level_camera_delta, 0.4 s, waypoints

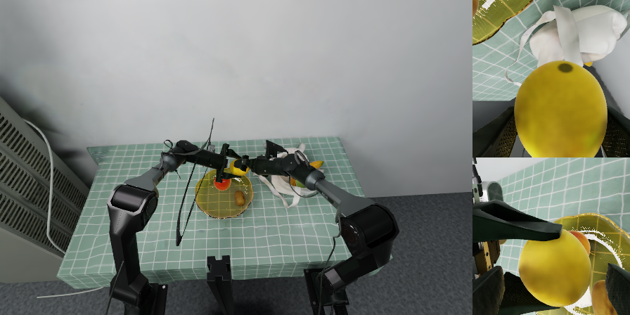R 33 689 505, -63 63 46, 76 63 18, 78. L 7 707 514, 85 52 10, 18 -46 87, 61. Camera 889, 0 78 62, 100 0 0

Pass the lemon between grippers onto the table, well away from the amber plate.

R582505508480532495493 L379520491528531542489
